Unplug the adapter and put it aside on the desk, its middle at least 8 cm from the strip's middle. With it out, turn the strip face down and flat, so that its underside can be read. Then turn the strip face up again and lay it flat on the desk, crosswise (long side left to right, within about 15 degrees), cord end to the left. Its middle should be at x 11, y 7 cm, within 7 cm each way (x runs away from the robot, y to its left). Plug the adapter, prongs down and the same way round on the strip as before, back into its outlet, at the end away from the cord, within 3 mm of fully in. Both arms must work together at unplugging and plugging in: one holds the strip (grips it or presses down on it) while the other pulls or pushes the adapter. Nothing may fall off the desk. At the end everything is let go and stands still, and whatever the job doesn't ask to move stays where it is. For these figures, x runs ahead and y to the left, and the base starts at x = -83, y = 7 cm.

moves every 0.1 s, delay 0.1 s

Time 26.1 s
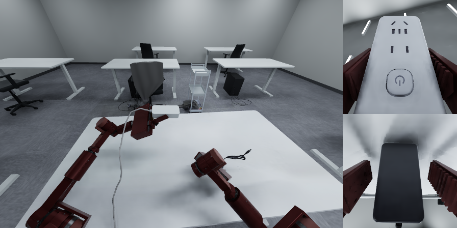C537 R567655338556571542440500580060e594640263 L495573356588452497494483598051e398629275 E500538

L499491502488504496490
L500495501493502497490
L500497500497501499490
hold
hold
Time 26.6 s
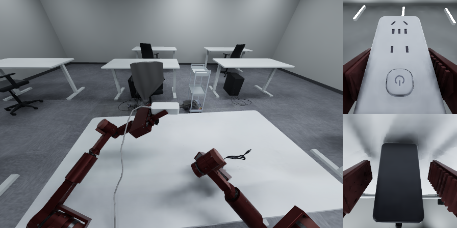C537 R567655338556571542440500580060e594640263 L495569357585447500499499600051e399631274 E500538

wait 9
L500503500503499501490
L500504499505498501490
L501508498511496503490
L502512498516495505490
L502517497521493508490
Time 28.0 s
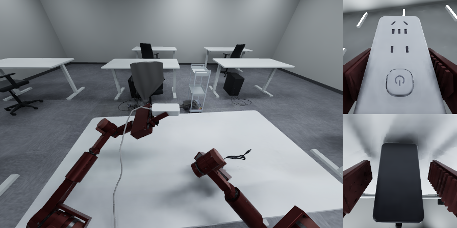C537 R567655338556571542440500580060e594640263 L496572356587450498495486599051e399630275 E500538

L502521496526490509490
L502523496530490510490
L503524495531490511490
L503524495531490510490e498503496
L503525496532490510490e500505494
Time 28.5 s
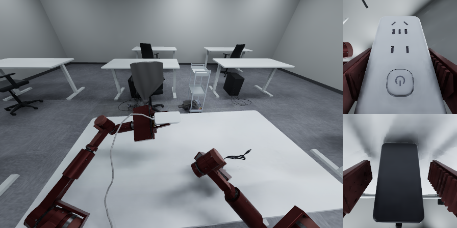C537 R567655338556571542440500580060e594640263 L497583354595469493485436575051e396629276 E500538

L503526496532492510490
L503526495532493510490
L503526495532494510490
L502527496533496510490
L502527495533498510490
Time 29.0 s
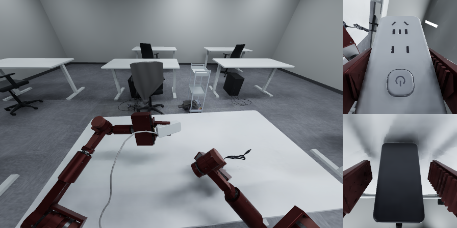C537 R567655338556571542440500580060e594640263 L499597351599492494493402520051e395630274 E500538

L503527495533500510490
L503527496533501511490
L503527495532502511490e502502497
L502528495532504511490e504502497
L501530496532505511490
